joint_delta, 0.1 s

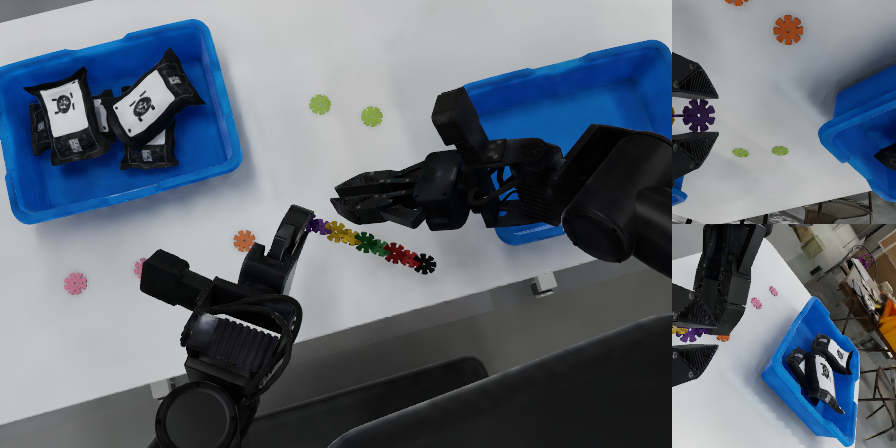R joints -10 -38 43 -93 -41 21 27, 368 -22 140, 27 81 -52, 75 -51 -42, 15. L joints 9 26 -38 -101 102 -6 27, 362 42 97, 59 -42 -69, 56 -40 73, 31. Camera 149 49 1008, 21 -6 -97, -26 -97 0

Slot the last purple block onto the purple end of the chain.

R538470516433560471430501 L465492502480505498616485
